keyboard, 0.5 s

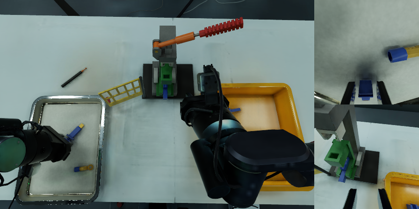R 113 453 161, -11 65 75, 99 -1 15, 31. L -304 583 47, 12 98 17, -80 0 60, 32. Camera 612, 1 96 29, 100 -1 0

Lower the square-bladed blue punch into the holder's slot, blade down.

L> f6 w1 x32
